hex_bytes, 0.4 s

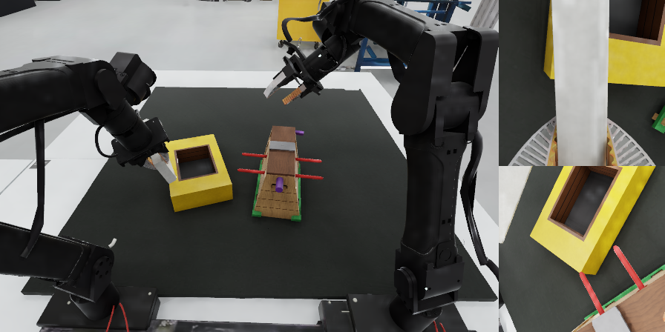R 71 290 594, -72 69 4, 54 53 65, 89. L -199 379 459, 16 92 35, 86 -31 41, 22. Camera 563, 0 65 76, 100 0 0

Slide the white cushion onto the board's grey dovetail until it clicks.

85B6708FE87790CA180026FEA2B83059E81F893FFF
